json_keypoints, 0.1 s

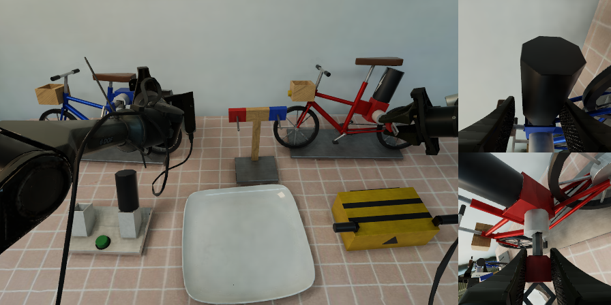R 496 -316 126, 58 62 -53, -30 -45 -84, 24. L 572 218 157, 87 40 -30, -34 2 -94, 46. Camera 15 16 541, 70 1 -72, 0 -100 -2
{"right": {"points": [426.7, -390.4, 190.3, 502.6, -306.5, 144.5, 489.4, -326.1, 107.7]}, "left": {"points": [467.9, 170.3, 193.2, 560.7, 218.8, 126.1, 582.8, 217.7, 187.8]}}

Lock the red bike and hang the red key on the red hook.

{"right": {"points": [433.0, -383.3, 205.8, 498.4, -313.0, 133.1, 492.9, -325.7, 118.6]}, "left": {"points": [468.4, 171.5, 192.8, 562.3, 215.4, 123.9, 585.2, 214.1, 186.3]}}
